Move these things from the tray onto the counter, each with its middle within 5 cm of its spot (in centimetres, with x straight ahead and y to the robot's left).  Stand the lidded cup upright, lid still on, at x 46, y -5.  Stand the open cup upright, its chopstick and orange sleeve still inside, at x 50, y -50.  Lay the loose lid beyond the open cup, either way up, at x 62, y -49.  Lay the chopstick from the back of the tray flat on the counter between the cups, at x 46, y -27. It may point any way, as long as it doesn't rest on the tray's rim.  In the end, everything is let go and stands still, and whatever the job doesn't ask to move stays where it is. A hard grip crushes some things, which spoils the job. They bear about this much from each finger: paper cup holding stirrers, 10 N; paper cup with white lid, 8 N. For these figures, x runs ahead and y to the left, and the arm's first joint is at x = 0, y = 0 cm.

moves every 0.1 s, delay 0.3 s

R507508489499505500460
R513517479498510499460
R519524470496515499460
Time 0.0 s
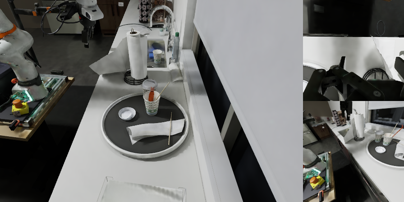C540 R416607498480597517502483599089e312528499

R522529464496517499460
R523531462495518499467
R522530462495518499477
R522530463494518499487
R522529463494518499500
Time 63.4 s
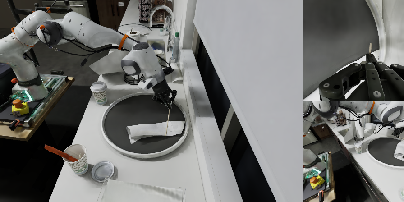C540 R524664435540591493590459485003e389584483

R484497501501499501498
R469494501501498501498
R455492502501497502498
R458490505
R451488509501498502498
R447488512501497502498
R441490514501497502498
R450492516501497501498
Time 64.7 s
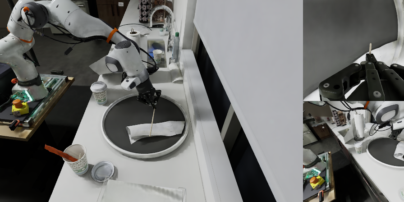C540 R503661432538592494592462489003e379563485

R448495516501497501498
R443496515501497501498
R453495514
R451495513501497500498
R449496513501497500498
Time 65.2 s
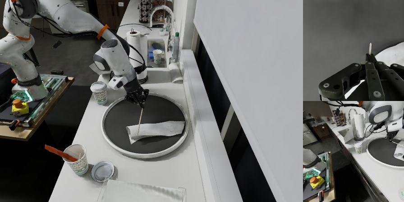C540 R488661432536593496593464491003e370553486

R444498512501497500498
R455497512
R453497512500497499498
R451497513500497499498
R446498513500497500498
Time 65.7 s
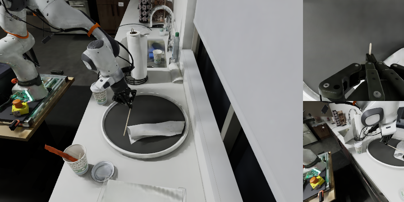C540 R473662433534594497594466493003e362546487

R456496512
R455496512
R453496512500497499498
R447498511500497499498
R456496511500497499498
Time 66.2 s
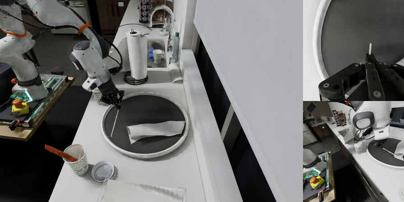C540 R458664434533594498594467495003e354540487

R455496511499497500498
R453496511499497500498
R448497511499497500498
R457496510
R457500509
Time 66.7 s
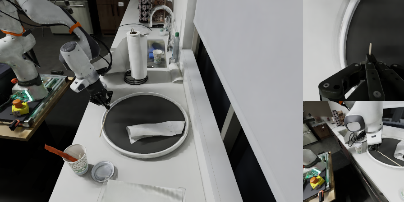C540 R444665434532595500595468497003e346536488

R455504509499497499498
R450510508499497500498
R460507507
R469514506
R479520506
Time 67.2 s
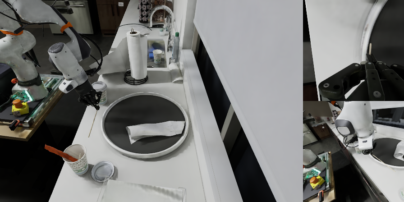C540 R430667436531595501595469500003e339533489

R482525505
R486527504
R490524503
R493521502498498501498
R496517501
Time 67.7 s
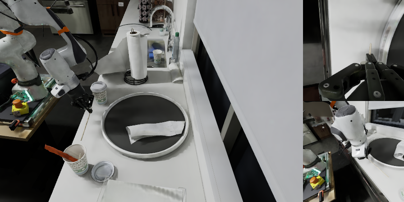C540 R420674437532595502595468500003e338533488

R498514500
R500511499
R501510498
R501510498
R500509498
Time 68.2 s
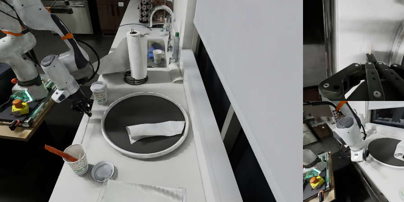C540 R418681438531595503595469501003e343535487

R500508498
R500507498
R500505499498500500514
R500503499498500500512
R499501499498500500510
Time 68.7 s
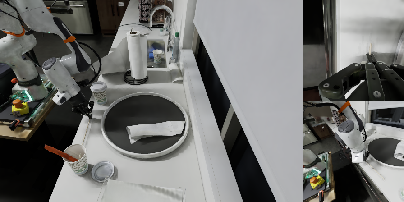C540 R418684438531595503595469501003e346537486

hold
hold
hold
hold
hold
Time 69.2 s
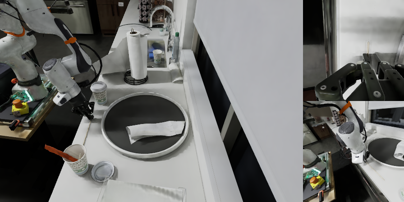C540 R418685438531595502595469501015e348537486

R498500501
R498500501
R498500501
R498500501
hold
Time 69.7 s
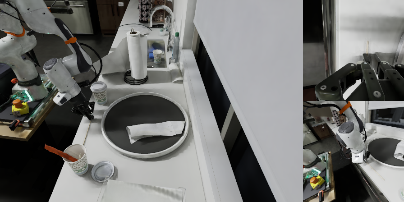C540 R418685437531595501595469502015e348537486

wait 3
R498492500
R496486500
R494463501500500500540
R492442502500500500540
R491425506501501499540
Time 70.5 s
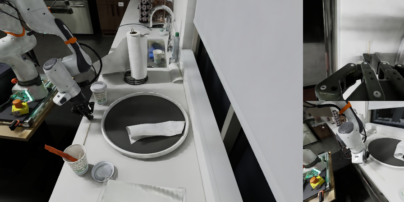C540 R418685437531595501595469502015e346537486

R490417512503502498540
R488415515505502499540
R486417514505502500540
R485442510504502501534
R486467508503502501524
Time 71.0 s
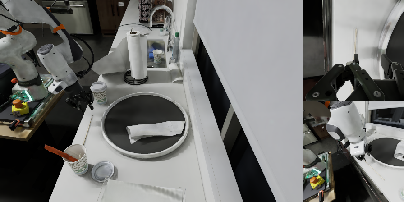C540 R419665435531595498595469505051e330531490

R488489507502502502514
R491501506502502503505
R492504504502502504500
R494503503502502504500
R496501502502502503500
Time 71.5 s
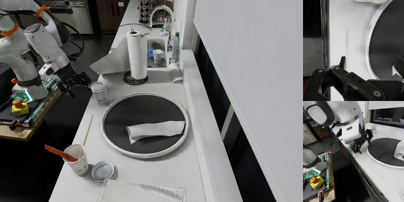C540 R417647437534594500594466504089e312528496

R498499501
R499498500
R500497499
R501497499
R501497499
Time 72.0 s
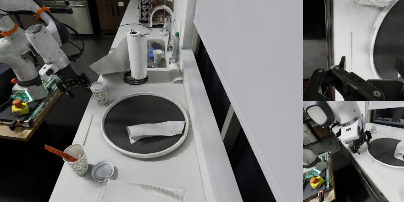C540 R415648438531595501595469502089e312528496

hold
hold
hold
hold
hold
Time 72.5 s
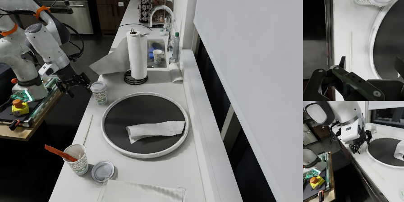C540 R415648438531595501595469502089e312528496

hold
hold
hold
hold
hold
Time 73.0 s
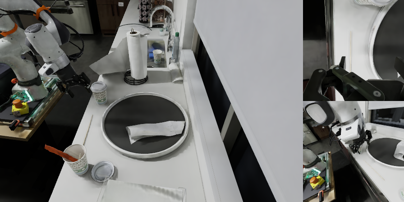C540 R415647438531595501595469502089e311528497

hold
hold
hold
hold
hold
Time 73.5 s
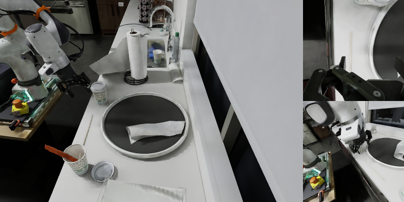C540 R415647438531595501595469502089e311528497

done
